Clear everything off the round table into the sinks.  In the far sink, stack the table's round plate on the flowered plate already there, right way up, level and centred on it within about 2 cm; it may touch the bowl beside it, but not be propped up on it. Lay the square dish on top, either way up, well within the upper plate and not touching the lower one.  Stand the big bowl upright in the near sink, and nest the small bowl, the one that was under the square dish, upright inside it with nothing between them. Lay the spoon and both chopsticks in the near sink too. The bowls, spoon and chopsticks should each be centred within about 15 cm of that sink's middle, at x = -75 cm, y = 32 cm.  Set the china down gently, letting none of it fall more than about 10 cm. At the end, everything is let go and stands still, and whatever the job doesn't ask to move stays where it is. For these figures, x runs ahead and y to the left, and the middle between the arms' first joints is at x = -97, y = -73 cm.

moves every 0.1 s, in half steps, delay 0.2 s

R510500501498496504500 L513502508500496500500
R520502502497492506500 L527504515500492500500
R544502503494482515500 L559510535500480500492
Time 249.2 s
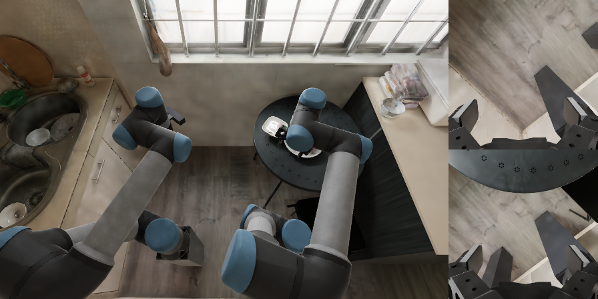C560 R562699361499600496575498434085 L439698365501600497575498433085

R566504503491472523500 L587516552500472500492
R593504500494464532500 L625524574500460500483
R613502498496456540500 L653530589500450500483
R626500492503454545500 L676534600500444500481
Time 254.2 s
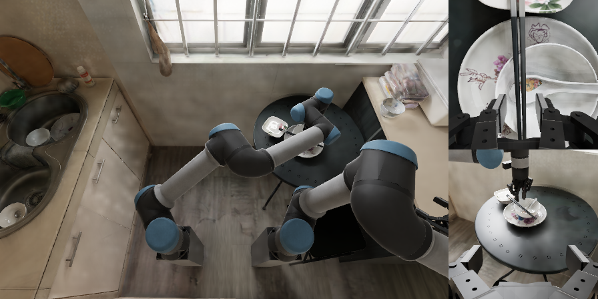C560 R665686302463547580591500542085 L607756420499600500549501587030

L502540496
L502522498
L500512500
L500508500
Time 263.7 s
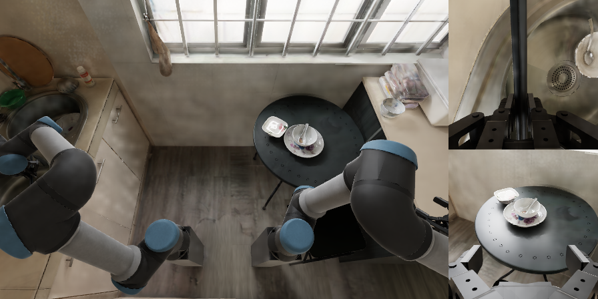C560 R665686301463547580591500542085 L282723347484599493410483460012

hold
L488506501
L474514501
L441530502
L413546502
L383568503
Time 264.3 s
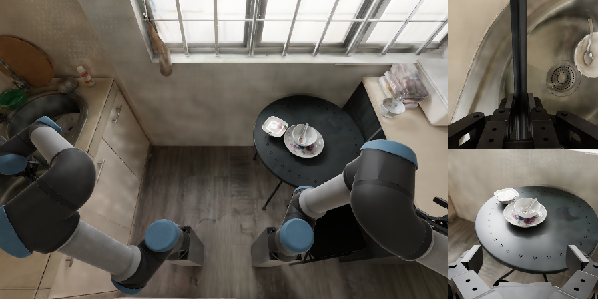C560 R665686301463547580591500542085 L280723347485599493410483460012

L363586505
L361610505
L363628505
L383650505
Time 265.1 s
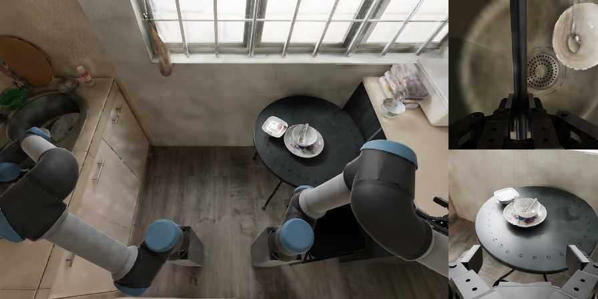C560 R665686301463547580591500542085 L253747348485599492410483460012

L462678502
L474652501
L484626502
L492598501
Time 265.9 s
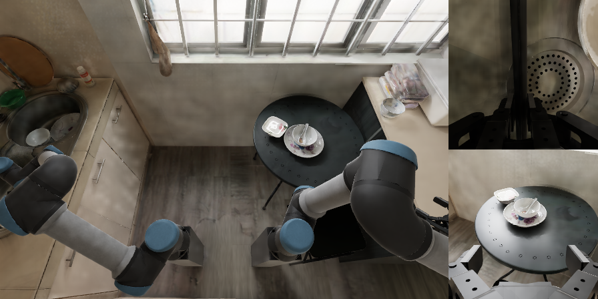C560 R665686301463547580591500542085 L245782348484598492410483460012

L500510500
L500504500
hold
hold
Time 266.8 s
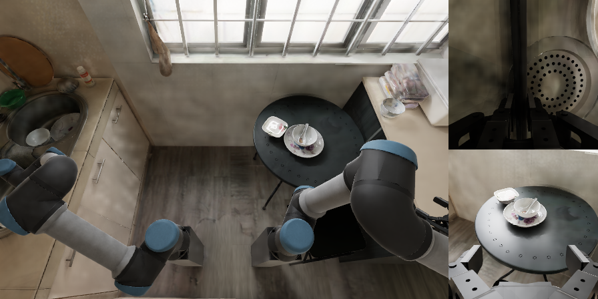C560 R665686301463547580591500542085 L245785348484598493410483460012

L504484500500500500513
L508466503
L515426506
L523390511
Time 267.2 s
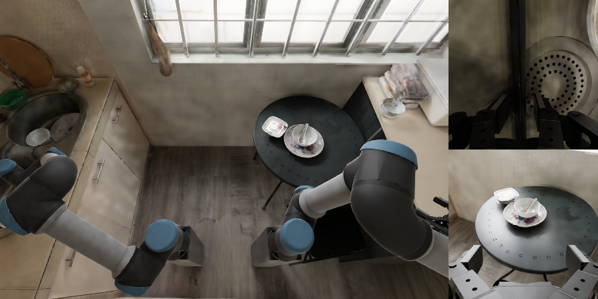C560 R665686301463547580591500542085 L245785348484598493410483460027

L545346515
L562312519
L584288521
L600274523500502500500
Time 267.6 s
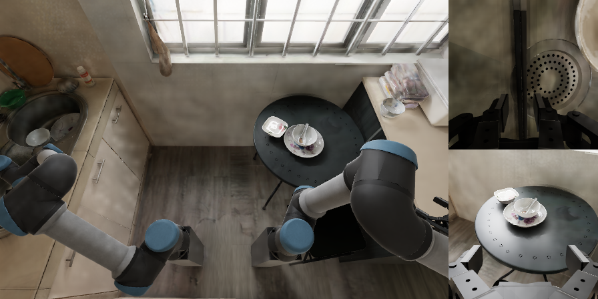C560 R665686301463547580591500542085 L248775349485599493410483460027

L632286529500512500500
L657302534498520500500
L690344543498534500500
L718382548496546500500
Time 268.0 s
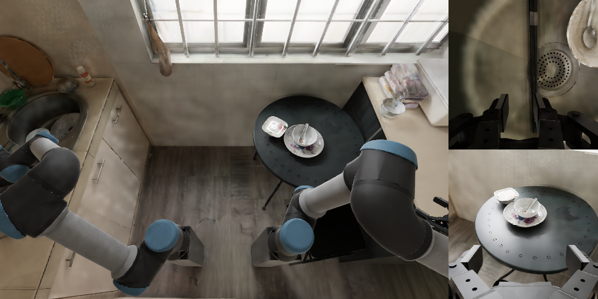C560 R665686301463547580591500542085 L259750351485599493409483462027

L737420555496556500500
L751446556496564500500
L757462557496568500500
L759472557496570500500
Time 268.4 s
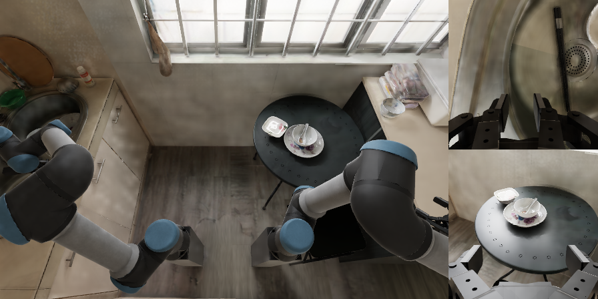C560 R665686301463547580591500542085 L283735357484599495404483478027

L761476557496570500500
L761478559496570500500
L761480559498572500500
L761480557498572500500
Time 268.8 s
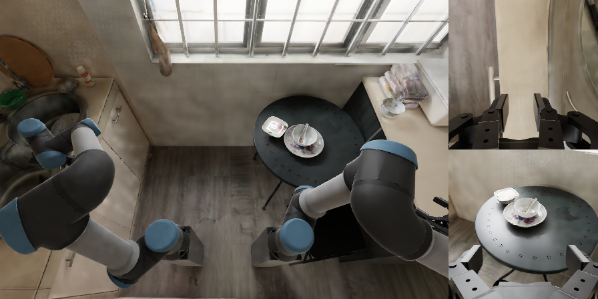C560 R665686301463547580591500542085 L314732364484599497401484506027

L763482555498574500500
L763484555496574500500
L764488551496576500500
L764490549496578500500
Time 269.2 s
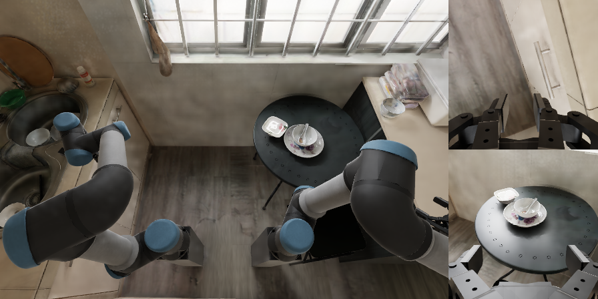C560 R665686301463547580591500542085 L345730372484599501408485535027

L764492547496580502500
L765494545496584502500
L765496543496586502500
L765498542496588504500
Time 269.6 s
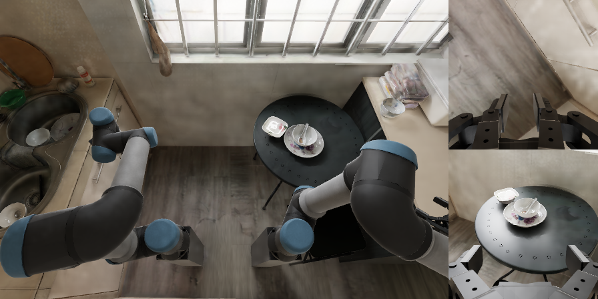C560 R665686301463547580591500542085 L377729378485599504423486563027

L765500540496590504500
L765502538496590504500
L763504537496592504500
L763504539495592506500
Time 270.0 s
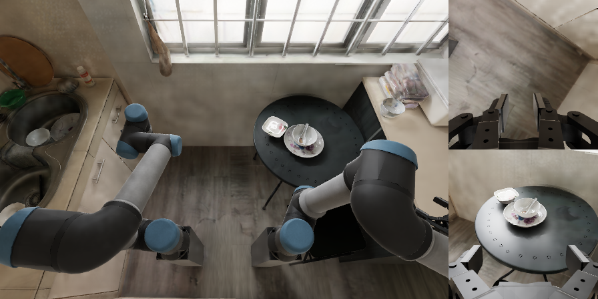C560 R665686301463547580591500542085 L409729384486599508451487586027

L763506541495592506500
L765504545497592506500
L766502550497592506500
L768502552500592504500
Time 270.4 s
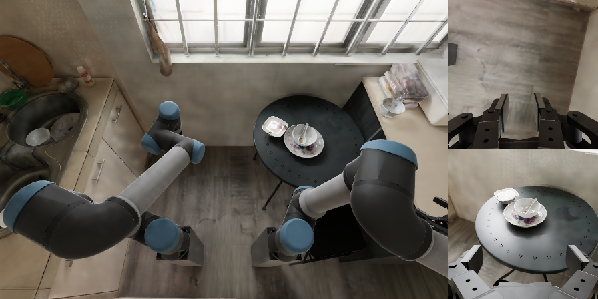C560 R665686301463547580591500542085 L440730389488599510487488598027

L768502554500592504500
L767502556500592504500
L767504558499592506500
L769506560501592506500
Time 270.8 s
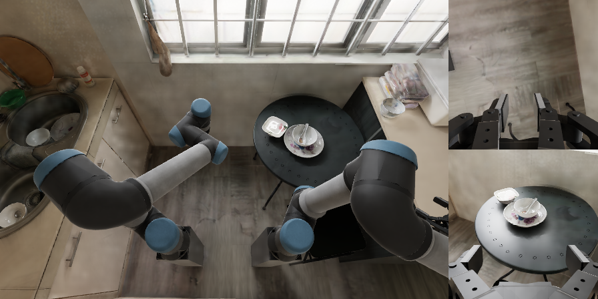C560 R665686301463547580591500542085 L471731395490599513525490596027

L767512560501592506500
L767516560502592504500
L767522560504590504500
L765526560504590504500
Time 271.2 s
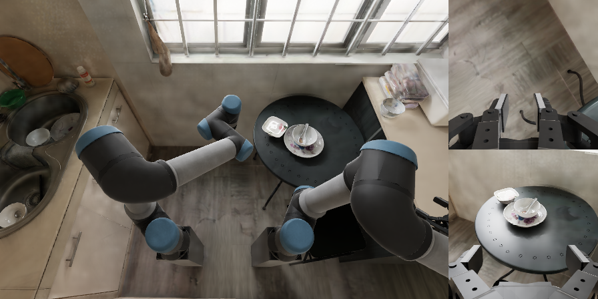C560 R665686301463547580591500542085 L502732403494599516559491580027

L763532559504590504500
L761536557504590504500
L759542557504588504500
L758546555504588502500
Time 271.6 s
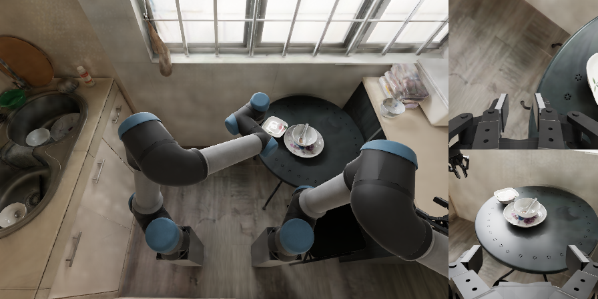C560 R665686301463547580591500542085 L533735410498598518585492553027

L756550555504588502500
L754552554504586502500
L754552554506586503500
L752554552506586503500
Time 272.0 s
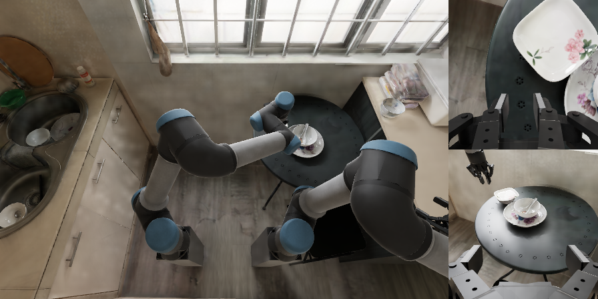C560 R665686301463547580591500542085 L563741417503598519598493519027

L732550548506580503500
L712546544504574502500
L669536533504560502500
L634528525502546502500
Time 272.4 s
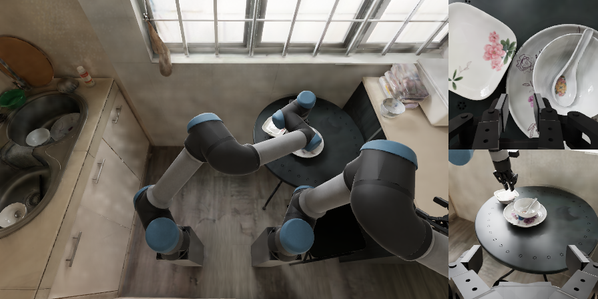C560 R665686301463547580591500542085 L593748424509598519598494484027

L589518514502530502500
L556510506502518500500
L532504502500510500500
L516500498
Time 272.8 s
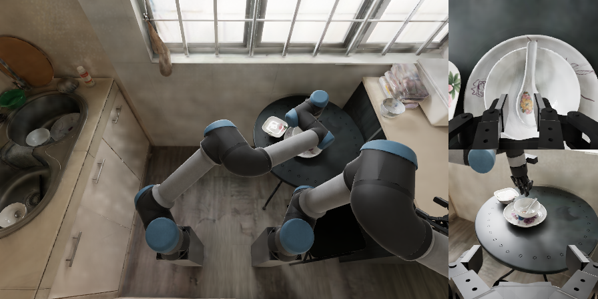C560 R665686301463547580591500542085 L610752428512598518593495463027

L510498497
L506496497
L504496496
L504498496
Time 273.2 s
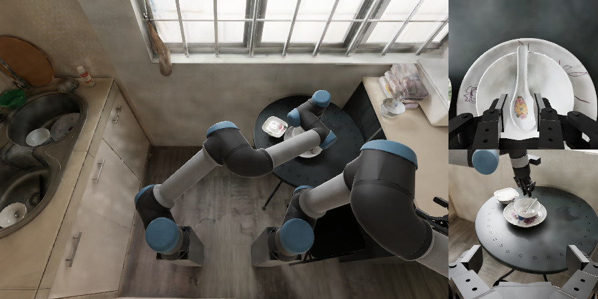C560 R665686301463547580591500542085 L612752429513598517592495461027

hold
hold
hold
hold
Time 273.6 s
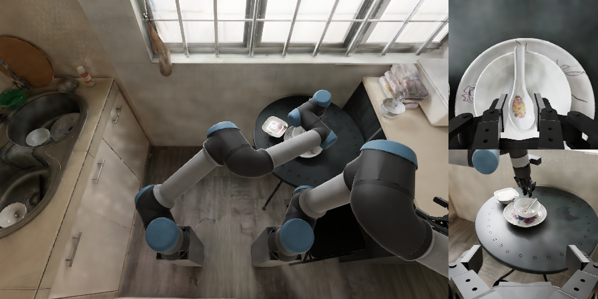C560 R665686301463547580591500542085 L613752428513598517592495460027

hold
L501512508
L503526512
L509554525
L514578538
L515594542
L515600542502502500500
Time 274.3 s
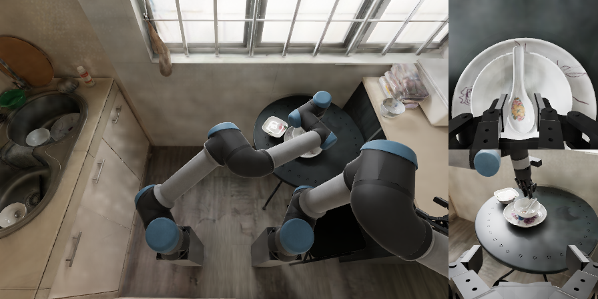C560 R665686301463547580591500542085 L614755429513598517592495460027

L512590536
L509578529
L504554521
L500534516
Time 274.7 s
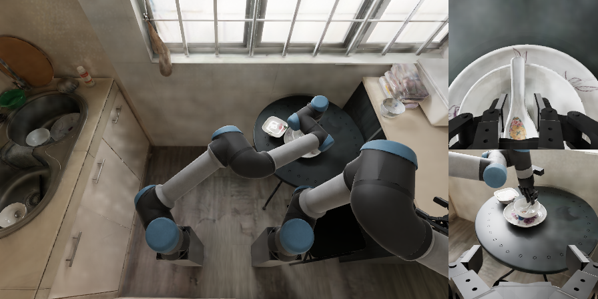C560 R665686301463547580591500542085 L616766433512598517591495460027

L499518512
L497508510
L497504508
L497500508
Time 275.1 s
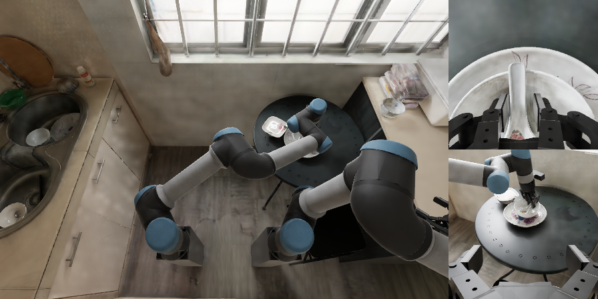C560 R665686301463547580591500542085 L617772434512598517591496459027

L497500508500500500473
L497502506500500500473
L500502504500500500473
hold
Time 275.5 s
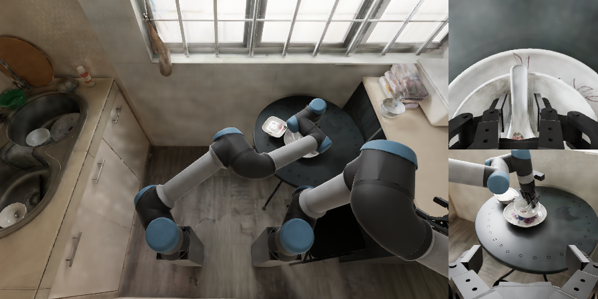C560 R665686301463547580591500542085 L616772435513598518591496459027

L500502498500500500483
L500502498500500500485
L498486498500500500485
L498470498500500500485
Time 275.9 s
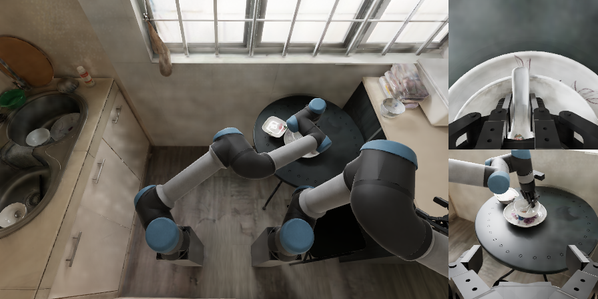C560 R665686301463547580591500542085 L616772436513598518591496459016

L498436498
L498404498
L500396498
L502394498
L502418498
L502440498
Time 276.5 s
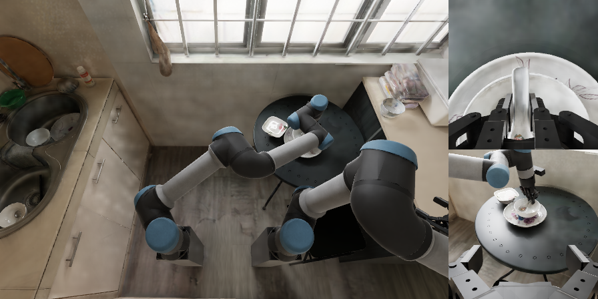C560 R665686301463547580591500542085 L616765435512598518591496459016

L502458498
L502470498
L502476500
L502480500
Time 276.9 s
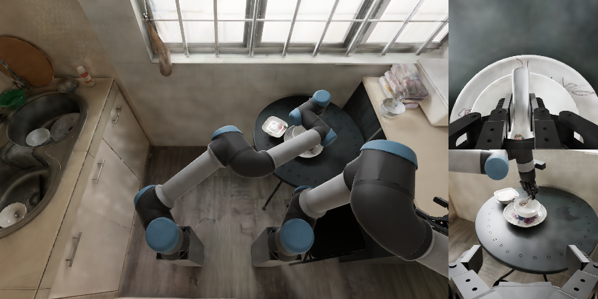C560 R665686301463547580591500542085 L616759435512598518591496459016

L502486500
L502492498
hold
hold
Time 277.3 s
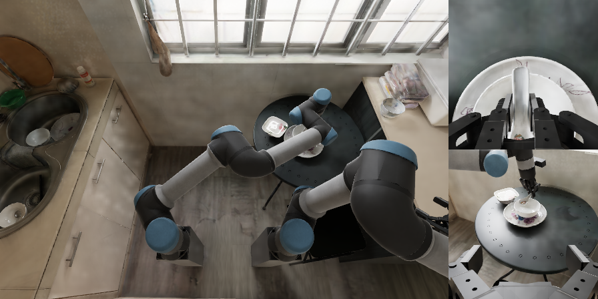C560 R665686301463547580591500542085 L616756435513598518591496459016

L500506498
L500506498
L500506498
L500506498
L500506500
L500506500
L500506500
L500506500
L500506500
L500504500
L500504500
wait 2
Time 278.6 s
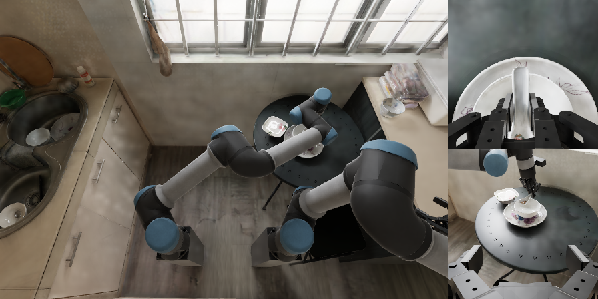C560 R665686301463547580591500542085 L616755435513598518591495459016

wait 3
L486492496
L473484493
L441464485
L412444478
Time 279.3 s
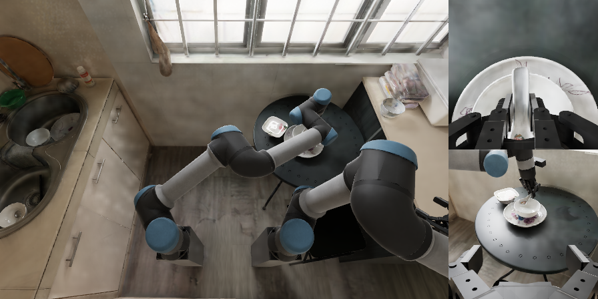C560 R665686301463547580591500542085 L616756435513598518591496459016

L369424469498498500490
L333410461498496500490
L302412454498492500490
L280416449498488500490
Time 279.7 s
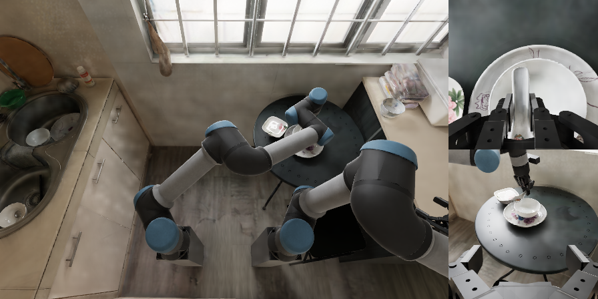C560 R665686301463547580591500542085 L607752432512598517591496459016

L265430444496484500490
L255442441496480500490
L249450440494478499490
L247456438494476499490
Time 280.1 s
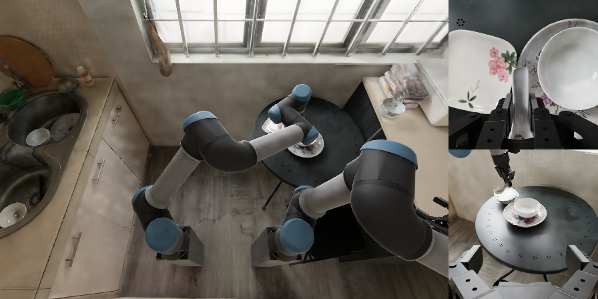C560 R665686301463547580591500542085 L583742427511598517593496463016

L245462438494476501490
L246464436494476501490
L246468436494478501490
L246472436494478499490
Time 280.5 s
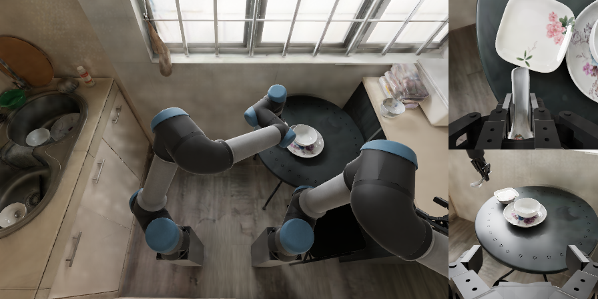C560 R665686301463547580591500542085 L554737420509598515596496472016

L246476436494478499490
L248478436494478499490
L248482436496480500490
L248484434496480500490
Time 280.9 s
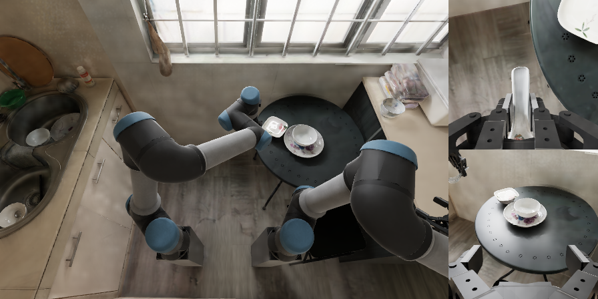C560 R665686301463547580591500542085 L524734412507599513598496481016

L248486434496482500490
L248488434496482500490
L248490434494482499490
L248492432494482499490
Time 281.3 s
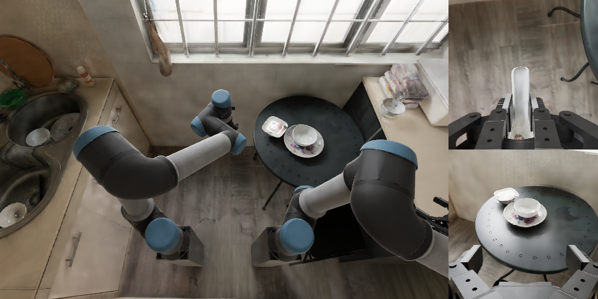C560 R665686301463547580591500542085 L494732405506599512599496489016

L248492432494482499490
L248492430494482499490
L248492430496482500490
L248492430496482500490
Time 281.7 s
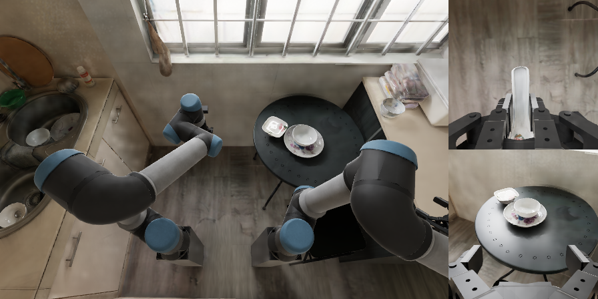C560 R665686301463547580591500542085 L464731398505599510600496496016

L248492428496482500490
L248492428494482499490
L250494428494482499490
L250494428494482499490
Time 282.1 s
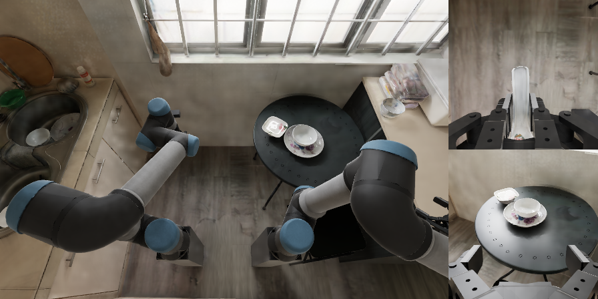C560 R665686301463547580591500542085 L434730391504600508600496504016

L250494428494482499490
L250494430496482498490
L250494432496482498490
L252496434496482498490
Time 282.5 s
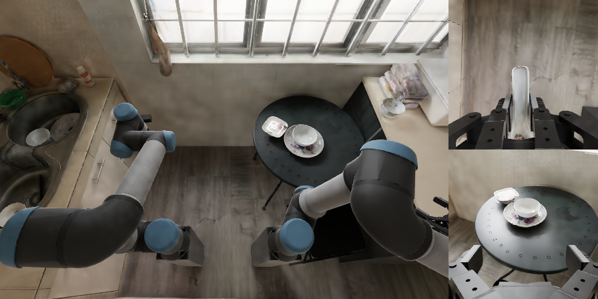C560 R665686301463547580591500542085 L404729383504600506599496511016

L252498434496482498490
L252500436496482500490
L252504436496484500490
L251504438496484500490
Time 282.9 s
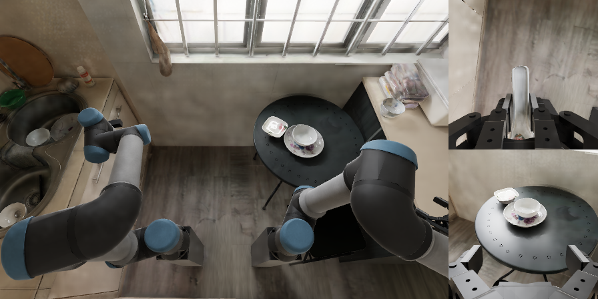C560 R665686301463547580591500542085 L374729376504600504598495518016

L253506438496484500490
L253508440496484498490
L255510441496484498490
L255510441496484498490
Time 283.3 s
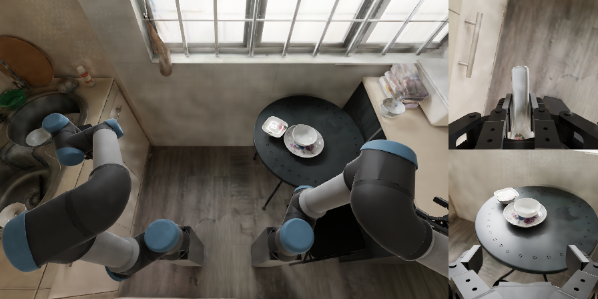C560 R665686301463547580591500542085 L345729369504600503597495525016

L255512441496484500490
L255512441496484500490
L255512441496486500490
L255514441496486500490
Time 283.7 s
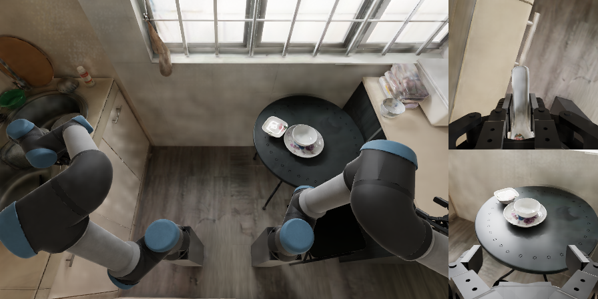C560 R665686301463547580591500542085 L316730363505600502595495531016

L267534442496486498490
L281554445496486498490
L312594453498488500490
L341628462498490500490
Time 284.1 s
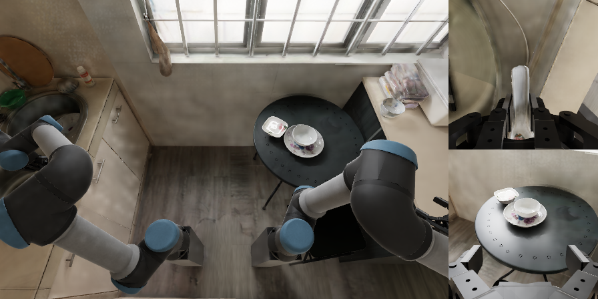C560 R665686301463547580591500542085 L287732357505600500593495537016

L382660473498494500490
L414680480
L439692487
L455696491
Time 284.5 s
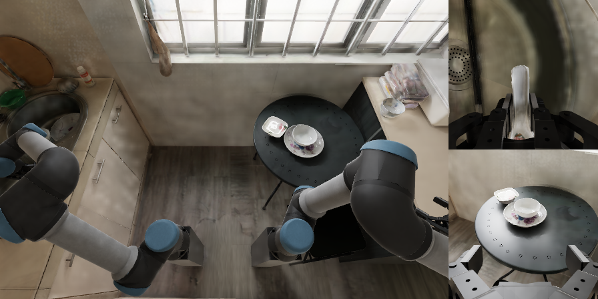C560 R665686301463547580591500542085 L267746353506600499591495541016

L469680492
L479664494
L487632494
L495604493
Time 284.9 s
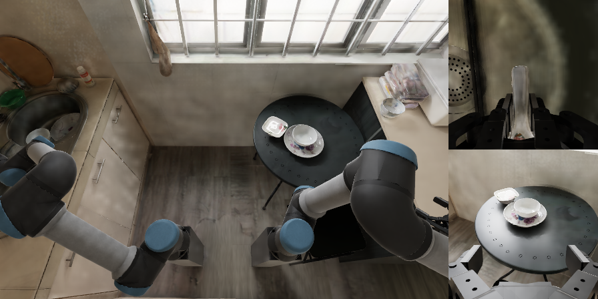C560 R665686301463547580591500542085 L261769353506600499591495541016

L497570494
L499544492
L501526492
L501514492
